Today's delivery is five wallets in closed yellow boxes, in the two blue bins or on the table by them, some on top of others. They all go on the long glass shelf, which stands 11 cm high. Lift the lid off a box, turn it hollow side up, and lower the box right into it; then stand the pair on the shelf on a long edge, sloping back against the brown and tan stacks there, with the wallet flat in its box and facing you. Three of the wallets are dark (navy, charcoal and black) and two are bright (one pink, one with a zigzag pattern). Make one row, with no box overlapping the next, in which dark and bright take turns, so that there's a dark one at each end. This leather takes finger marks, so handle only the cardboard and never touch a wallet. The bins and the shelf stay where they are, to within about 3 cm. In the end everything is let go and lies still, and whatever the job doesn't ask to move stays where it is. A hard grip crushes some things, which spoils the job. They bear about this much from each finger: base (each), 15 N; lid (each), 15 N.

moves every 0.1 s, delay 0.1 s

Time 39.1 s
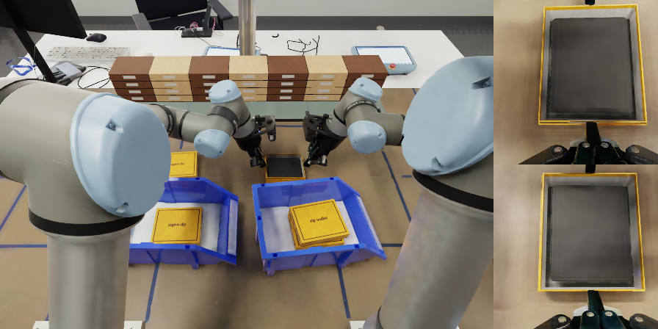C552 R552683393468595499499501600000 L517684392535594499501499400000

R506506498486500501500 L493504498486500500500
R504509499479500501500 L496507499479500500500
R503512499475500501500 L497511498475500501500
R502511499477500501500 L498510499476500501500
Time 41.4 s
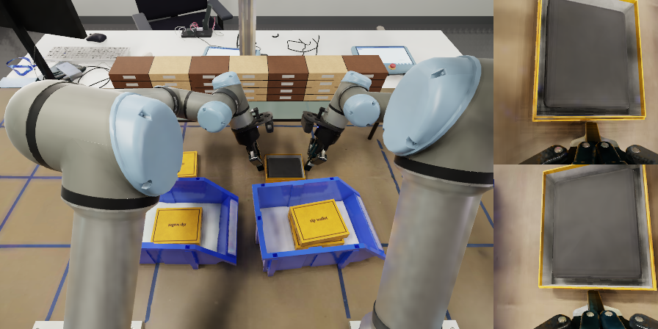C552 R553688392467590471499531595000 L516688391534589471501469405000

L502499500
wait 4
R499494500 L501495500
R499489500 L501490500
R498476500502500500500 L499476500502501500500
R497463500505500500500 L498462500505501500500
R487446501514500501500 L489446500514501500500
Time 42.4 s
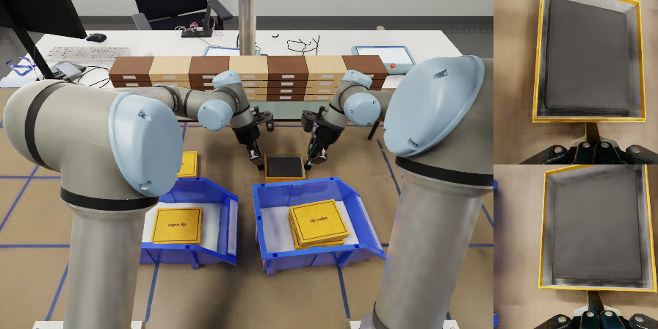C552 R552684392467590471499530595000 L516685392534590472501469405000

R478434500522500501500 L479434499522501500500
R461424500535500501500 L462425499535500500500
R446416500545500501500 L447418499545500500500
R428416499554500501500 L429417499555500501500
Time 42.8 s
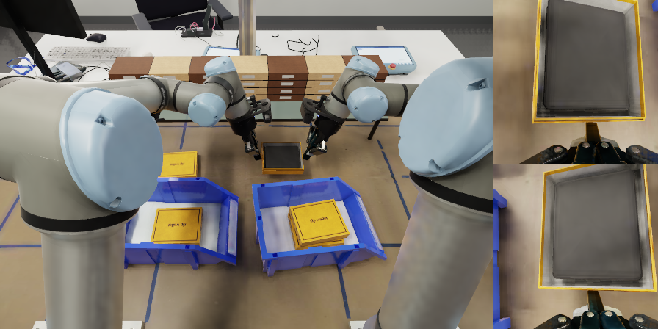C552 R546669393467594491499510600000 L510669392534594491500490401000

R414417499561500502500 L416418499561500501500
R399427498563499502500 L401428498564500501500
R389437497564499502500 L391437498564500501500
R378453497560499503500 L381453497559499501500
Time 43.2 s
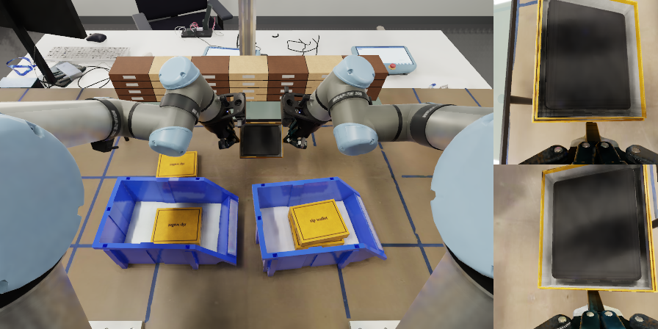C552 R526651394467587536498461592000 L489651393535586537501539408000

R370467497555499503500 L373467497554499502500
R365480497545500503500 L368480497543499502500
R362488496535500503500 L366488497533499502500
R366493499523500503500 L369493498522499502500
